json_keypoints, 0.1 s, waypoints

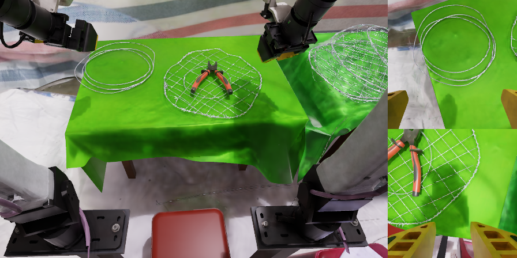R 359 -207 143, 34 12 -93, 29 -96 -1, 35. L 371 272 176, 63 -18 -76, -26 -96 0, 93. Camera -136 12 473, 63 -4 -78, -3 -100 3
{"right": {"points": [317.5, -221.6, 255.0, 350.6, -181.1, 143.5, 366.8, -233.8, 142.8]}, "left": {"points": [294.8, 292.6, 266.9, 355.7, 217.1, 176.5, 385.5, 326.0, 176.1]}}

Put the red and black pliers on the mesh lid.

{"right": {"points": [309.1, -237.9, 268.9, 336.9, -195.7, 156.5, 355.5, -248.5, 155.2]}, "left": {"points": [294.6, 292.2, 267.4, 355.1, 216.1, 176.8, 385.0, 326.3, 176.2]}}
